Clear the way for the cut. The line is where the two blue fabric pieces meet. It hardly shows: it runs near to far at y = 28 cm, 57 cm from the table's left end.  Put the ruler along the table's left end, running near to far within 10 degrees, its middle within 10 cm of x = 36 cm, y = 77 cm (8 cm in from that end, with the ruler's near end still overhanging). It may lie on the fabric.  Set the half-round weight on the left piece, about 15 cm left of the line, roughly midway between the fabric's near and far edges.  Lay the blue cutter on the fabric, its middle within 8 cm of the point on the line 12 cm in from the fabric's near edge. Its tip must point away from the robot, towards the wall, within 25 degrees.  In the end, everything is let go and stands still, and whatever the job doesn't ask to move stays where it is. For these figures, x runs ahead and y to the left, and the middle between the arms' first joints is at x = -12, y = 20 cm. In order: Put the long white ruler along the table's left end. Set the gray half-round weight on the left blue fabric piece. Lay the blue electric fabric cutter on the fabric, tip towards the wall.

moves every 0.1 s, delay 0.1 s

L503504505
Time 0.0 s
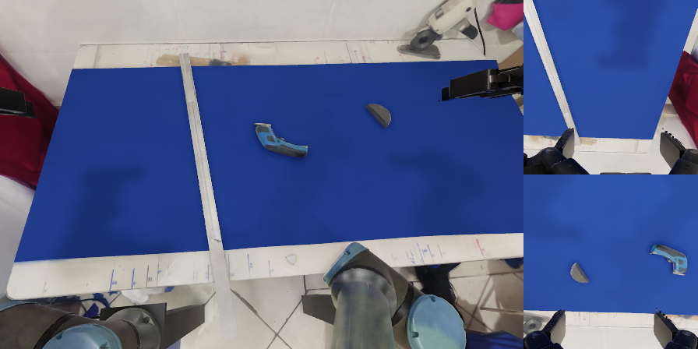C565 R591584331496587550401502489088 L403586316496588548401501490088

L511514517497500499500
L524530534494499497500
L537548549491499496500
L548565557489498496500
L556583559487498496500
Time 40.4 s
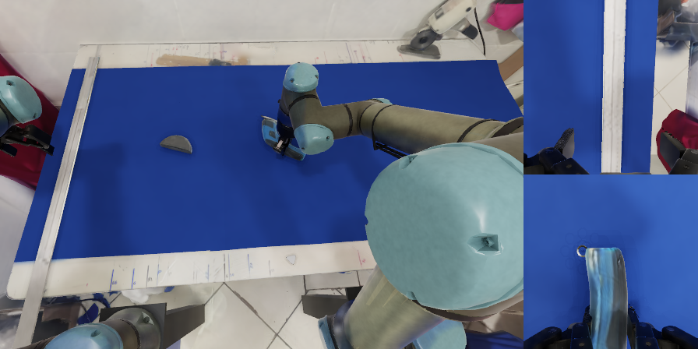C565 R525685360500600500448500415034 L355658336500600501400500492088

R495465493500511500490
R491466490500514500490
R493478492500510499490
R497491497500504499490
hold
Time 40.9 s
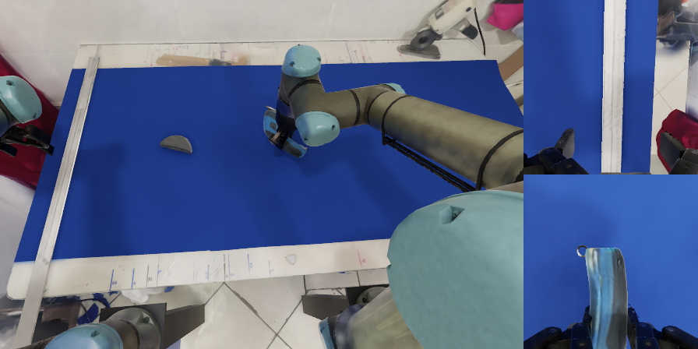C565 R523672357500600500436500424034 L355658336500600501400500492088

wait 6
R498501498500501500490
R490502493500503500490
R479504484500506500490
R468506476500509501490
R461508468500511501490
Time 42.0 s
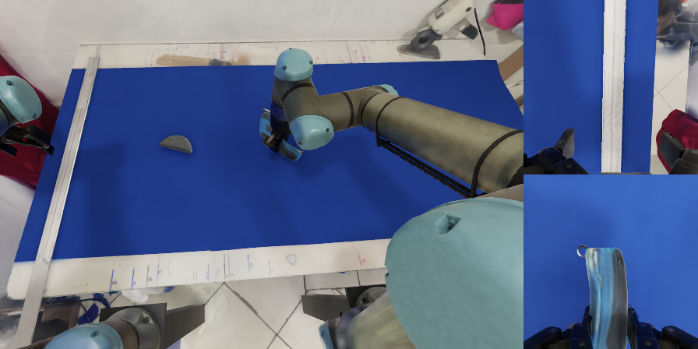C565 R518673354501600500432500427034 L355658336500600501400500492088

R455509461500513501490
R452510455500515500490
R452510450500516500490
R453510446500516500490
R457511444500516500490
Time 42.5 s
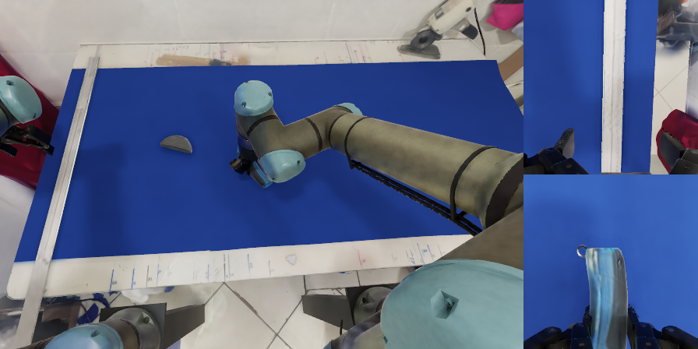C565 R497678334500600500417500444034 L355658336500600501400500492088

R461510445500515500490
R467509448500514500490
R473508452500513500490
R479507459500511500490
R485505469500508500490
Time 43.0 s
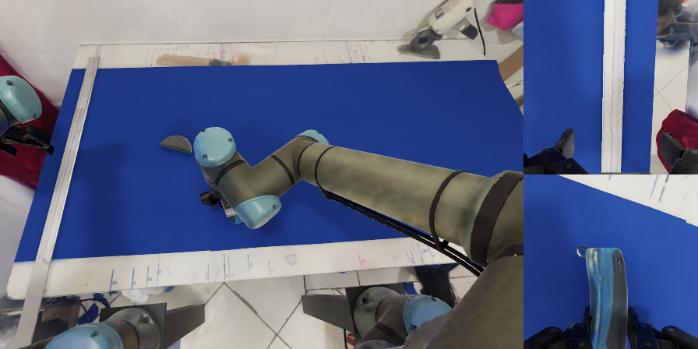C565 R481682310500600500407500464034 L355658336500600501400500492088

R491503481500505500490
R496501492
R499501498
hold
hold
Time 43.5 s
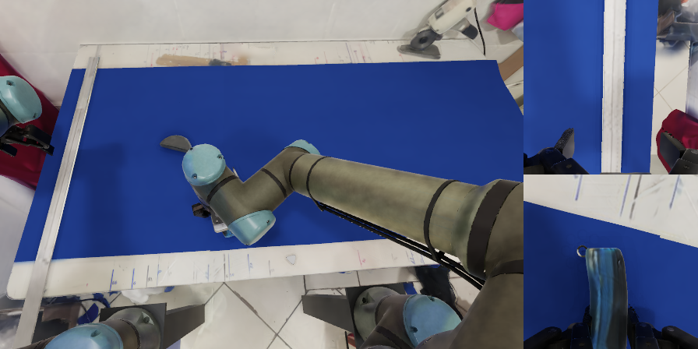C565 R478683304500600500405500470034 L355658336500600501400500492088

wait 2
R500501500
R500503499
R501504499
R500504499
R500503500
R500503500
R500502500
